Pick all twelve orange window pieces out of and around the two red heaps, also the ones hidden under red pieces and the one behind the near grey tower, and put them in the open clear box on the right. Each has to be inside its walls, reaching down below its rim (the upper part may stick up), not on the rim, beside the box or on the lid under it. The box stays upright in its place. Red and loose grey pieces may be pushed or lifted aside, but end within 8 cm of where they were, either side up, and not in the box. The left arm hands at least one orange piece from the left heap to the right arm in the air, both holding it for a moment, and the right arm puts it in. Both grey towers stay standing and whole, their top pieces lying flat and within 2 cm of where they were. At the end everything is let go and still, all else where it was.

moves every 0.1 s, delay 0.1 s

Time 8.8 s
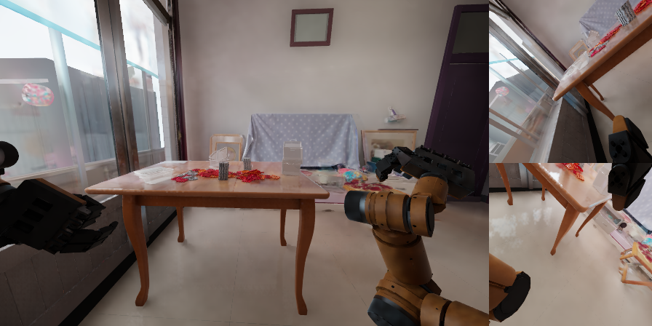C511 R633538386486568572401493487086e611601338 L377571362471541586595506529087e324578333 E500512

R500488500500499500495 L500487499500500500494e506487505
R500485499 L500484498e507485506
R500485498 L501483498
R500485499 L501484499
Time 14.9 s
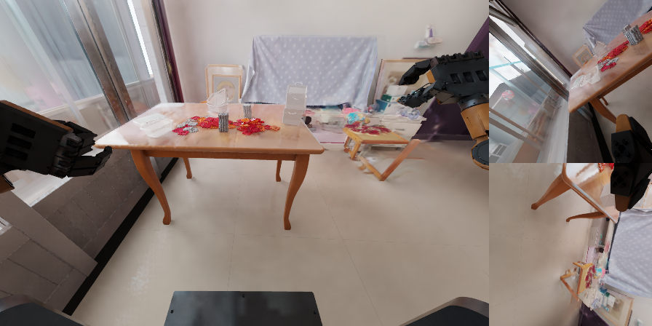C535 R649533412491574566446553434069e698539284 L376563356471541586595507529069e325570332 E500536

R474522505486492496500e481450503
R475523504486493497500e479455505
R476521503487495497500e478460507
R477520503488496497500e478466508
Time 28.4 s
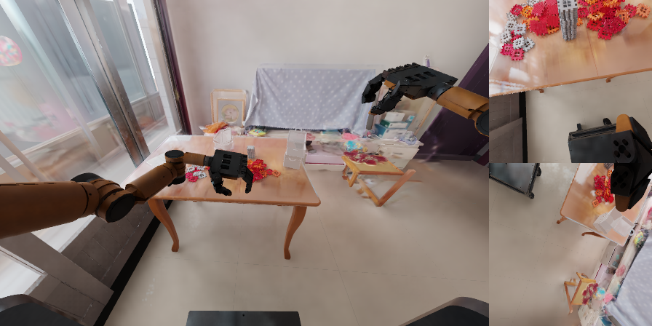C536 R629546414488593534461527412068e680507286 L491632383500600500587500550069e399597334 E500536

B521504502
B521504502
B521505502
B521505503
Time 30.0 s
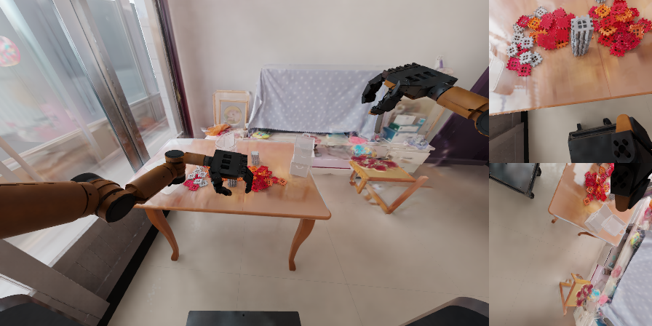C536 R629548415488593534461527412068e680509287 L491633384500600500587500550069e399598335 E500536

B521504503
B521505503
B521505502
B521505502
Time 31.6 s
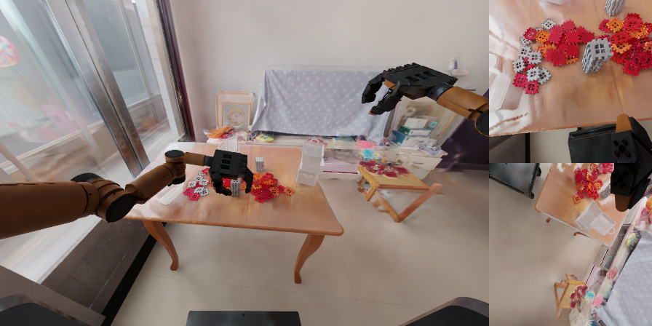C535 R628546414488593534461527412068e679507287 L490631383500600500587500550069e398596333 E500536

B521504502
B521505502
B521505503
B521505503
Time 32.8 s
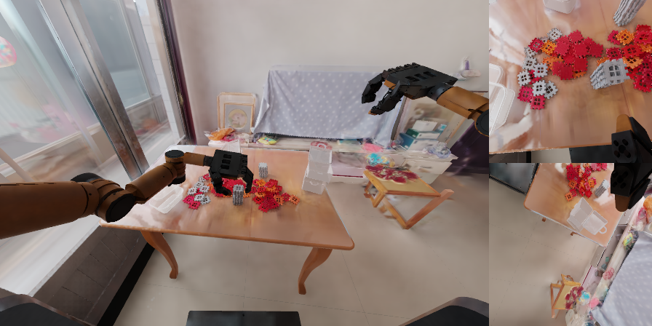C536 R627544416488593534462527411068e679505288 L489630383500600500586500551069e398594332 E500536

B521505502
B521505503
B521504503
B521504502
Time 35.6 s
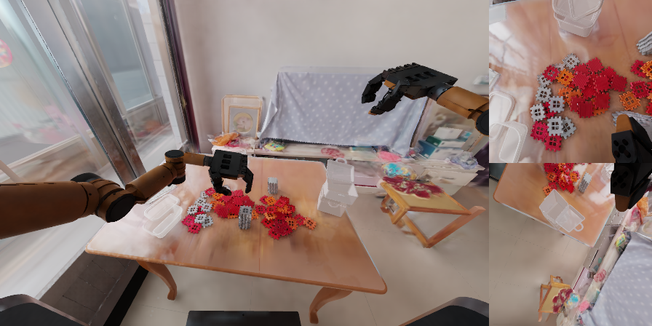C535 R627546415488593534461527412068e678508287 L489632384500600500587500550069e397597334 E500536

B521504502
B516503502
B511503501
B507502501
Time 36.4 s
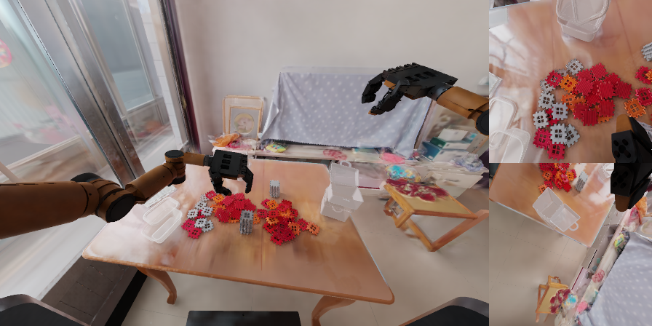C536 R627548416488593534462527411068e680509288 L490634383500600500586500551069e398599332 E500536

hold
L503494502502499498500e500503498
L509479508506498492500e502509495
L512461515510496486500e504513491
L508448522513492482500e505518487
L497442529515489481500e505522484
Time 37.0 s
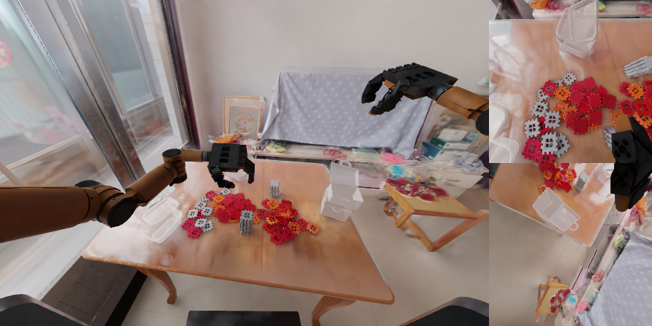C536 R627548416488593534462527411068e680509288 L494618390518597516580476555069e399604329 E500536

L484442531516487482500e505520484
L475448530514486484500e503519484
L473462524511487488500e502515487
L481478514507492494500e501509491
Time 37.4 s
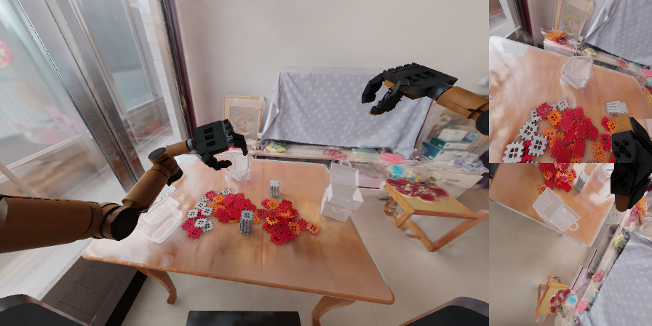C536 R627548416488593534462527411068e679509288 L484596402534585541559447560069e401611324 E500536

L493493504502497498500e500503497
hold
hold
hold
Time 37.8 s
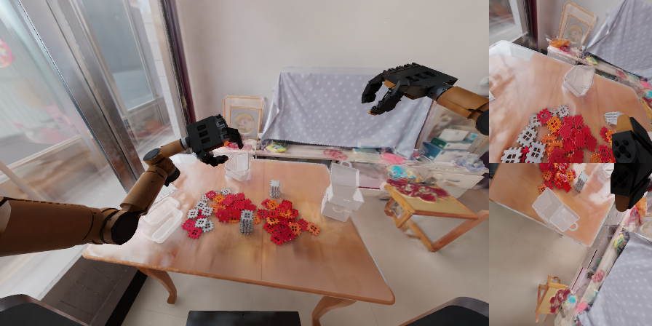C536 R627548416488593534462527411068e680509288 L483594403534583543557445561069e401613322 E500536

hold
L500500501501500501500e499499501
L501503503503499503500e499499501
L502507505506498507500e498499501
L502511508510497511500e496499502
L501514511514496514500e495498503
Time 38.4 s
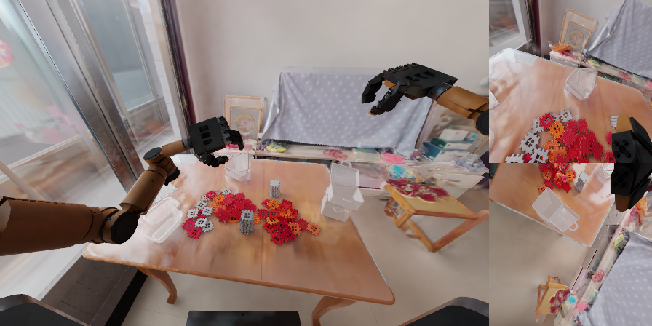C536 R627548416488593534462527411068e680509288 L483597406524582552561445558069e400612323 E500536

L500515514517496516500e494498503
L499515517520496519500e493497504
L497514519524496522500e492497505
L494511521527496524500e491497505
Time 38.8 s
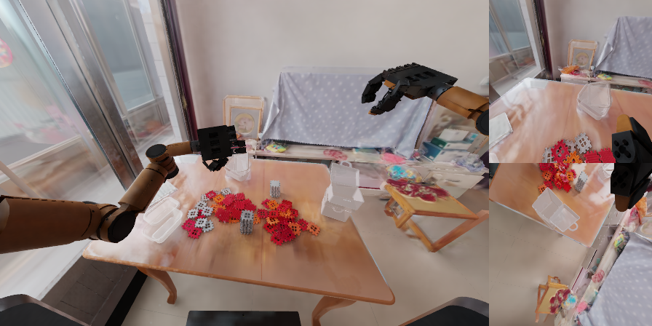C536 R627548416488593534462527411068e680509288 L483604413498564576573449545069e397612324 E500536

L492507523530497525500e490497505
L492501523533498527500e490496505
L492494521536499529500e489496506
L493486519539500531500e487495506
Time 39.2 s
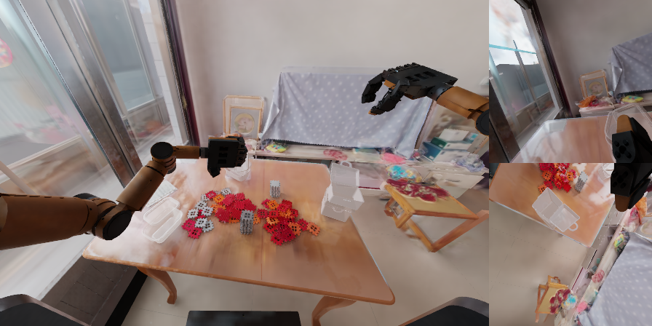C536 R627548416488593534462527411068e680509288 L479605423478513597590465525069e393610326 E500536

L495481515541502532500e486495506
L500476509542504533500e486495506
L505473502543505534500e485494506
L511471493545507535500e484494506
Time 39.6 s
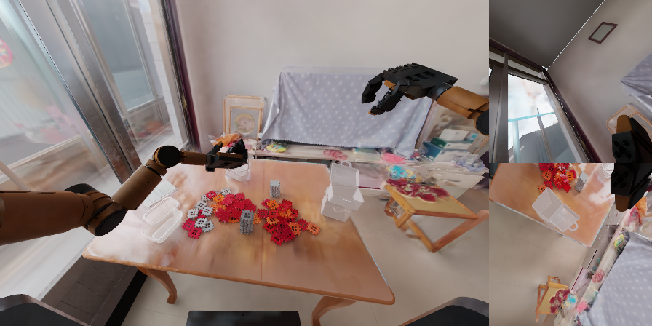C536 R627548416488593534462527411068e680509288 L479594427495443582599505509069e387608329 E500536

L517474485546509536500e483493506
L522479476546510537500e483493506
L525486468546510537500e483492506
L526496462545511537500e482492505
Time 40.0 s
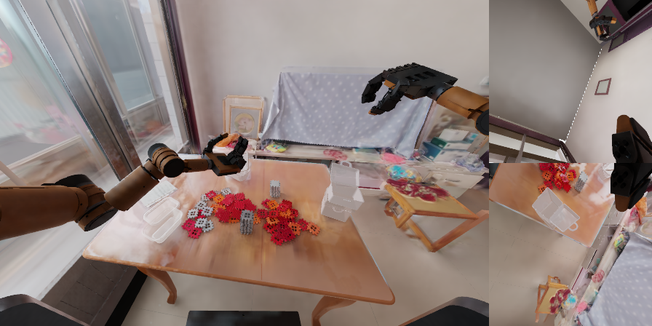C536 R627548416488593534462527411068e680509288 L489585417547415524584551516069e380606331 E500536

L525507458545512538500e482491505
L523517456544513538500e482491505
L519527456543513537500e483491504
L512535459542512535500e483490504
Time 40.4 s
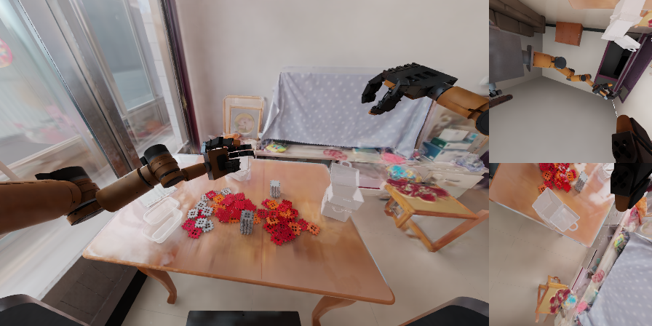C536 R627548416488593534462527411068e680509288 L499592398585462464552571547069e372602333 E500536

L506541462541512534500e483490504
L500545466540512534500e483490503
L494546472539512532500e484490503
L489545477537512529500e485490502
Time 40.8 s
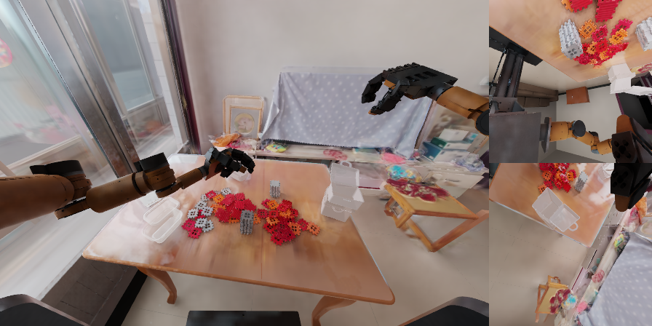C536 R627548416488593534462527411068e680509288 L500612383577536447531552580069e365598334 E500536

L484543482534511527500e485490502
L482540487532510525500e486490502
L481535491530510522500e488491501
L480530493527509520500e488492501
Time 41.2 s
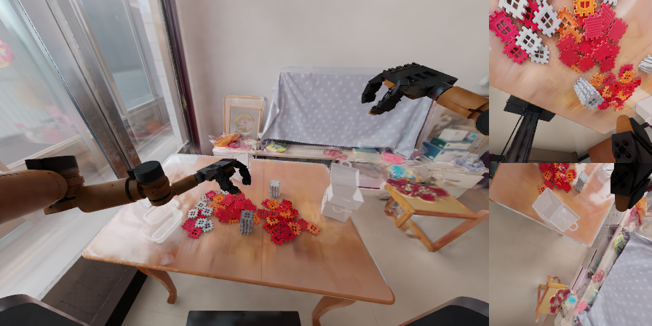C536 R627548416488593534462527411068e680509288 L493629376546583468531519593069e359594335 E500536

L481525495524508517500e490492501
L483520497520507514500e491493500
L485516499517506512500e493495500
L488512499513505510500e494495500
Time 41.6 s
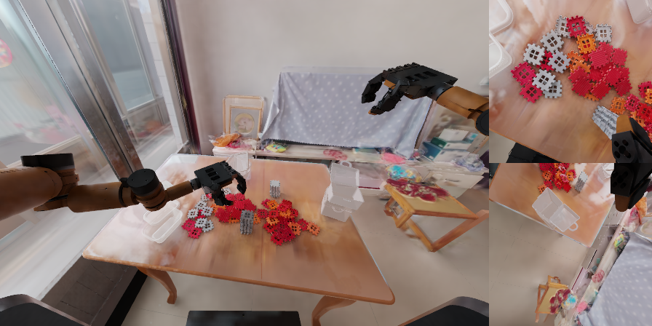C536 R627548416488593534462527411068e680509288 L485638375523597493539497592069e356592335 E500536

L491508500509504507500e496496500
L495504500505502503500e498498500
L498502500e499499500
hold
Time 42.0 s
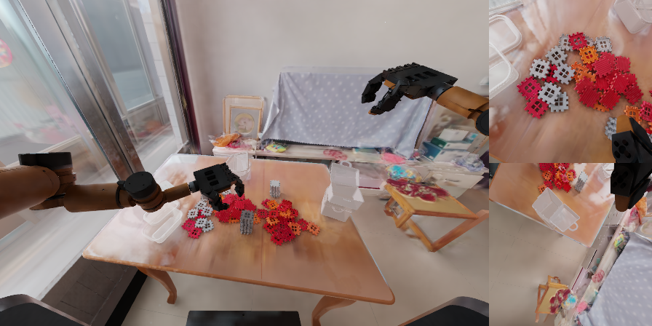C536 R627548416488593534462527411068e680509288 L483641374517599501543491590069e354591335 E500536

hold
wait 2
L499501503e500500500
L498504508500500501500e501504499
L497509515500500502500e501509496
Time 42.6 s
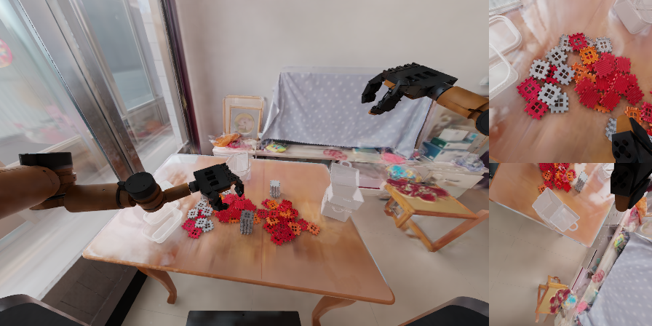C536 R627548416488593534462527411068e680509288 L483642376516599502543491590069e354592334 E500536

L494514521500500503500e502513495
L490517525e502516493
L486519527499500502500e501518491
L482522528e501520490
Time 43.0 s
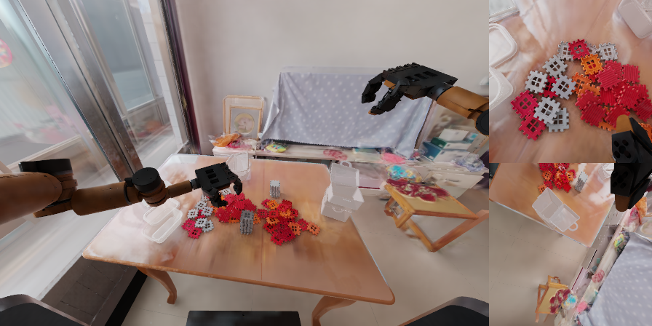C536 R627548416488593534462527411068e680509288 L478649386511599502544493589069e355598332 E500536

L478521528498500500500e501521489
L474522526e501520488
L471521524499500499500e500518488
L470518520500499497500e499516489
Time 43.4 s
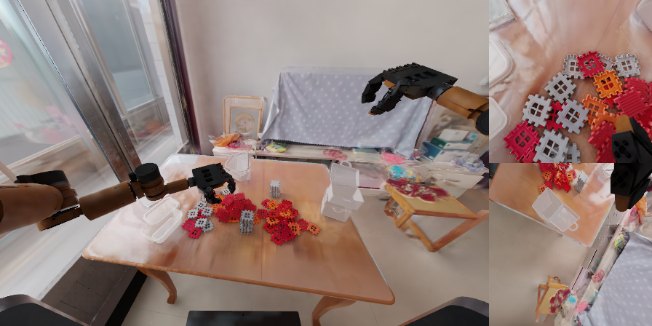C536 R627548416488593534462527411068e680509288 L468658398512599501545494589069e355606327 E500536

L472516516500498497500e499514490
L475513512499499497500e500511491
L481509508500499498500e500508494
L488506505e499505496
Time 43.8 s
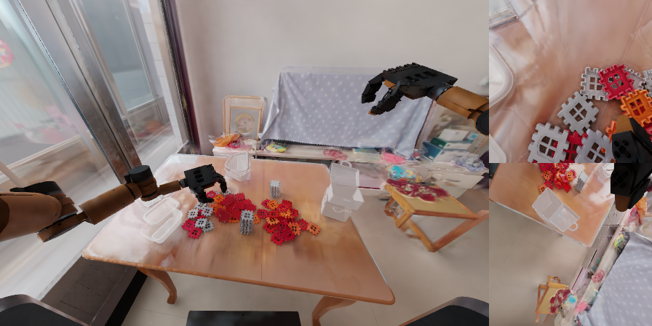C536 R627548416488593534462527411068e680509288 L457663403516599501543492590069e355611324 E500536

L495502502e500502499
hold
hold
hold
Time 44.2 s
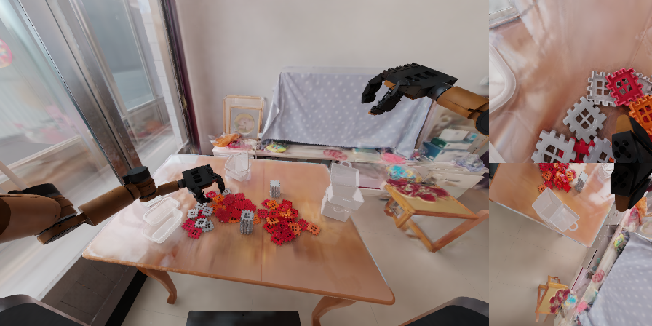C536 R627548416488593534462527411068e680509288 L456664403516599501543492590069e355612323 E500536

hold
L503504499500500501500
L505509498499501503500
L504507498
L501504500
L500503500
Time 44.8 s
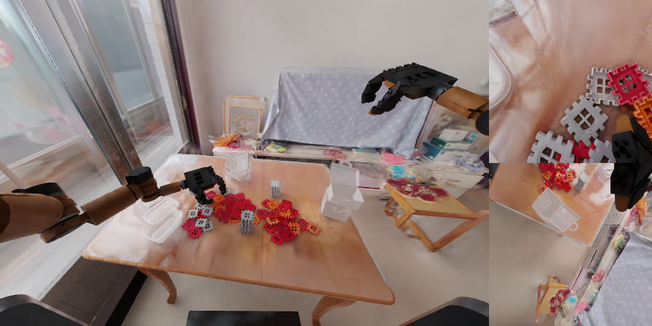C536 R627548416488593534462527411068e680509288 L458667403513599500544494590069e357612324 E500536

L500502500
L500502500500500500494
L500501500500500500494
L500501500
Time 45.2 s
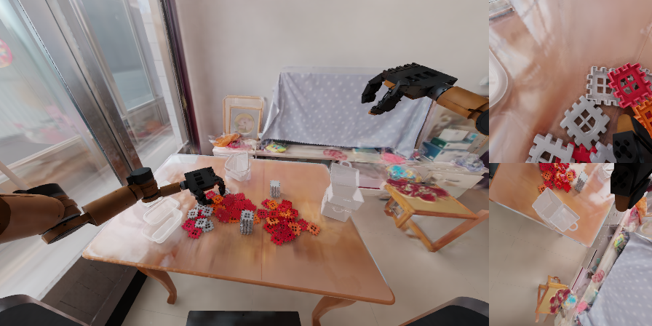C536 R627548416488593534462527411068e680509288 L457668403513599500544494590062e358613323 E500536

hold
L500500500500500500489
L500500500500500500489
hold
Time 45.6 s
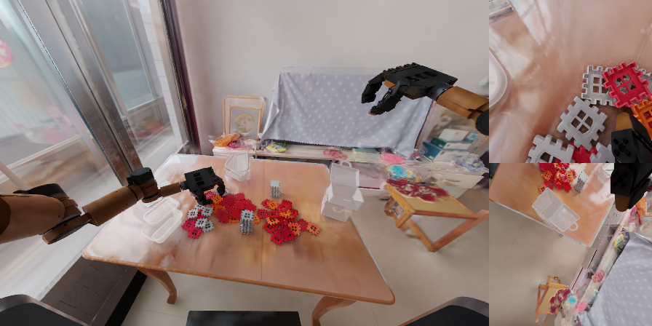C536 R627548416488593534462527411068e680509288 L457668403513599500544494590050e358613323 E500536

hold
hold
hold
hold
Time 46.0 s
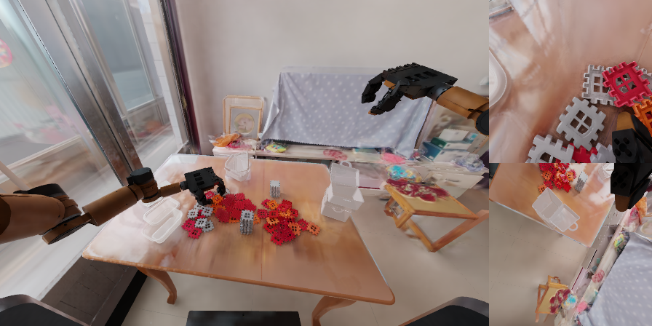C536 R627548416488593534462527411068e680509288 L457668403513599500544494590052e358613323 E500536

L500498500
L500497500
L504493498
L508489497
L508489497
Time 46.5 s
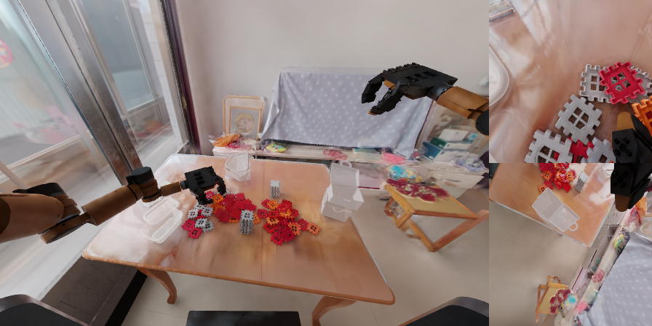C536 R627548416488593534462527411068e680509288 L459666402513599500544494590052e357612324 E500536

L508489498
L509489498
L509489497
L505493498
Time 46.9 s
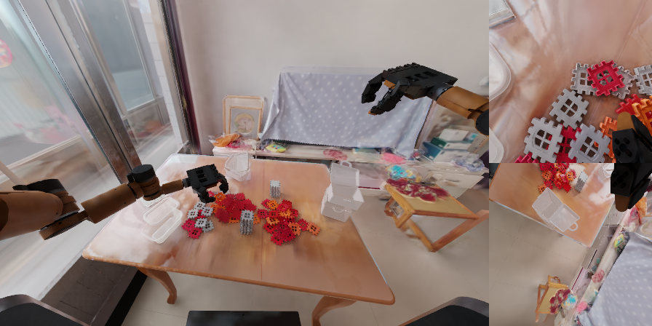C536 R627548416488593534462527411068e680509288 L463661401513599500544494590052e356610325 E500536

L505493498
L508490498
L508489498
L508489497
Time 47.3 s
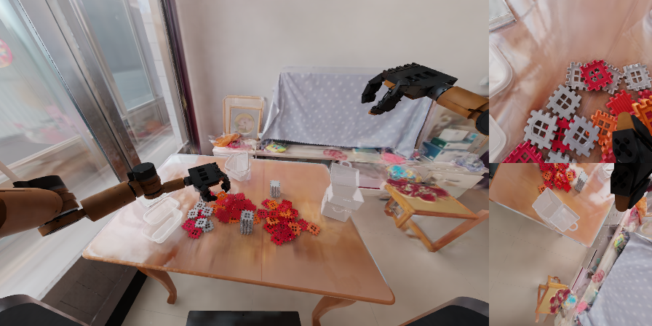C536 R627548416488593534462527411068e680509288 L466658400513599500544494590052e356607327 E500536

L509488497
L509488497
L505493498
L501492500
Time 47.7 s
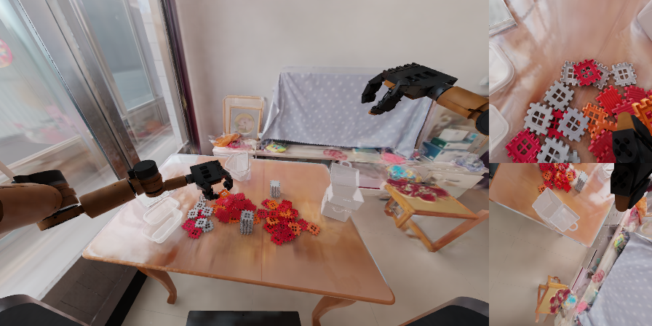C536 R627548416488593534462527411068e680509288 L469654399513599500544494590052e355604329 E500536

L500487500
L500487500
L500493501
hold
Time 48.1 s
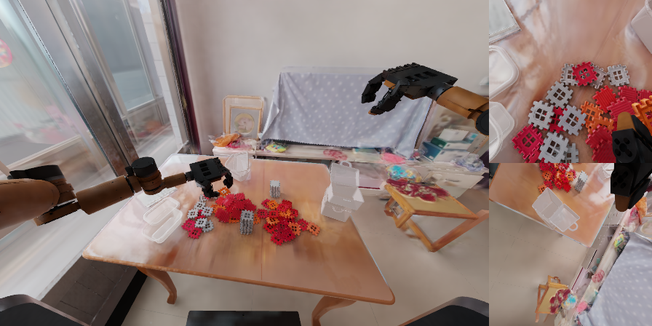C536 R627548416488593534462527411068e680509288 L469649399513599500544494590052e354601330 E500536

hold
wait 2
L505499492496501498500e501500500
L519495473486503490500e504505498
L534485453474505481500e508511495
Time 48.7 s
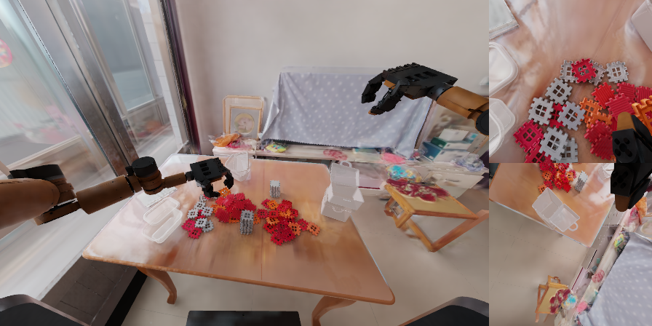C536 R627548416488593534462527411068e680509288 L473648394520597490546500589052e355602330 E500536

L541470439463508474500e512515493
L540451437459510469500e514517492
L532435445458510467500e514517490
L518427458460510467500e514517490
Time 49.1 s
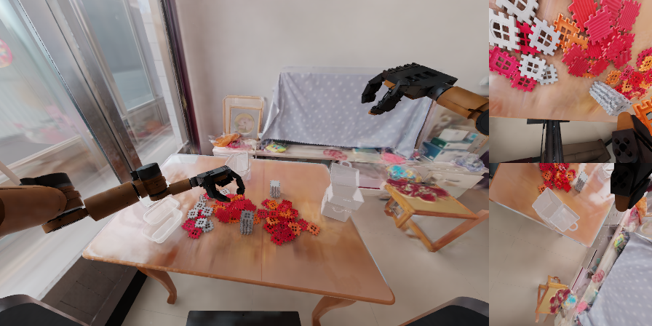C536 R627548416488593534462527411068e680509288 L489627367552555435564525572052e360608327 E500536

L505430473466509469500e512515490
L497444487474507475500e510511492
L495466496485505486500e506506495
L498488499495502495500e502502498
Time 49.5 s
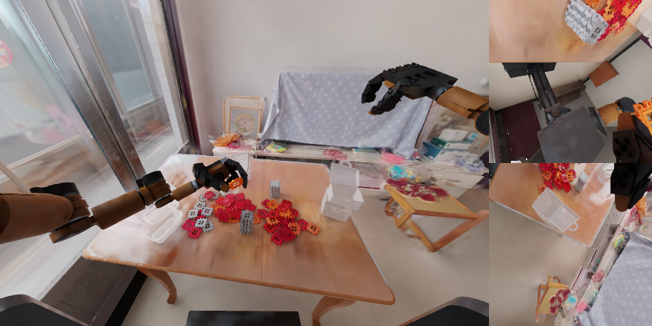C536 R627548416488593534462527411068e680509288 L490604360554505416581524554052e364613324 E500536

hold
hold
hold
hold
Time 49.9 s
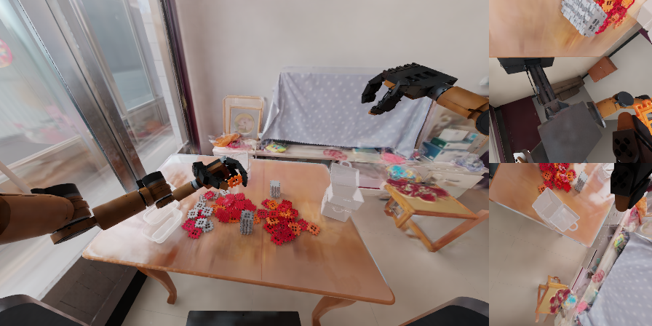C536 R627548416488593534462527411068e678508288 L490603360554504416581524553052e364614323 E500536

R496496500500500499500e497496500
R485488502501499495500e488488503
R468479504503497490500e475478507
R447474504505495486500e462471512
R424475501505492484500e450468516
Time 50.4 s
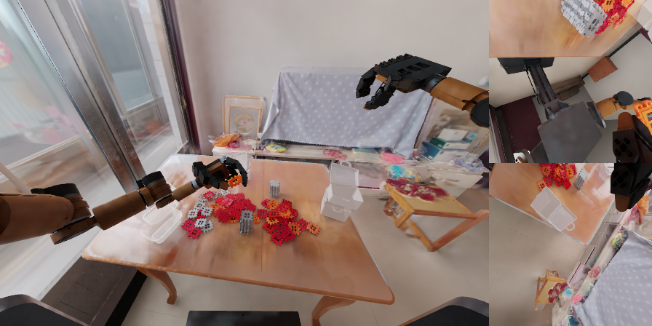C536 R614540417499593538470536412068e668501292 L490603360554504416581524553052e364614323 E500536

R400485496504489482500e439469521
R380500488504486481500e429475525
R364519475501483483500e422483527
R357539459499481484500e418493526
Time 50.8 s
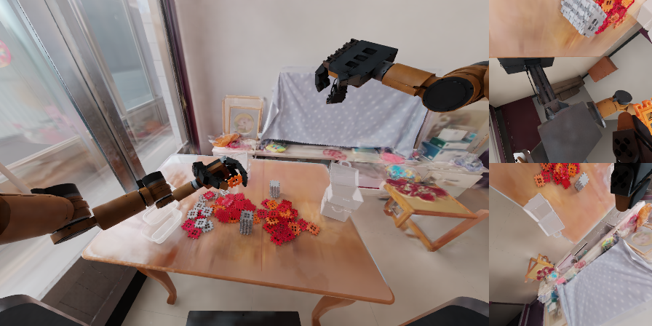C536 R564539411515588544499545411069e640492301 L490603360554504416581523554052e364614323 E500536

R358556443497479485500e419503525
R368566428494479488500e423512521
R385569418492481490500e430518517
R405566415491482492500e440521512
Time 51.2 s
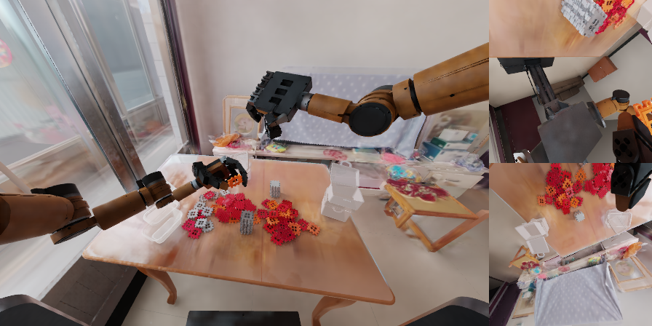C536 R508564382519588544533536413069e609494309 L489603360554504416581523554052e364614323 E500536

R427556421491485494500e452521508
R451540438493489496500e466517504
R473523462495494498500e481510502
R491508486e493504501
